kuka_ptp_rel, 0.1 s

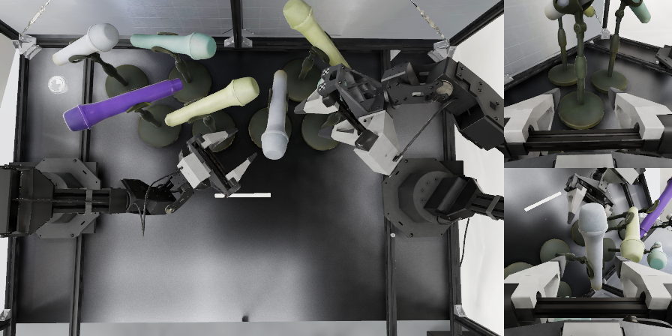R joints -38 -18 14 30 66 -107, 133 -128 336, -10 67 -74, 45 69 57, 65. L joints -1 15 41 -49 -54 25, 122 -3 150, 60 -78 -18, -79 -61 2, 65. Camera 4 -14 927, 8 -1 -100, 0 -100 1

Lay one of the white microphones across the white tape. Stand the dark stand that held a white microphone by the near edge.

R: PTP_REL {A1 -0.05, A2 1.01, A3 -0.36, A4 -0.10, A5 -0.09, A6 -1.65}
L: PTP_REL {A1 0.01, A2 1.47, A3 -1.02, A4 -0.69, A5 -0.89, A6 -0.11}
